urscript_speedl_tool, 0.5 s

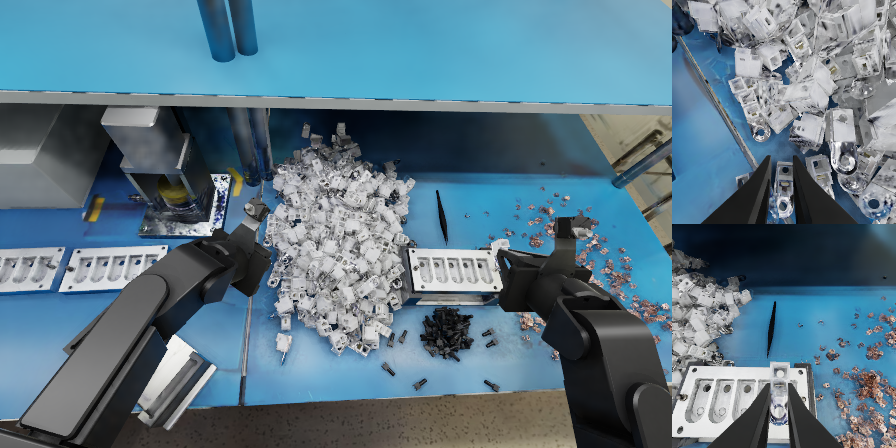R 298 416 199, -3 58 81, 100 0 3, 12. L -90 513 235, 35 77 54, 84 0 -54, 16. Camera 553, 7 86 51, 100 -8 0

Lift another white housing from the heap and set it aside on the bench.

speedl(in_tool([-0.029, 0.015, 0.036, 0.00, 0.00, 0.00]), a=5) # right
rq_move(242) # right
speedl(in_tool([0.000, 0.000, 0.000, 0.00, 0.00, 0.00]), a=5) # left
rq_move(215) # left
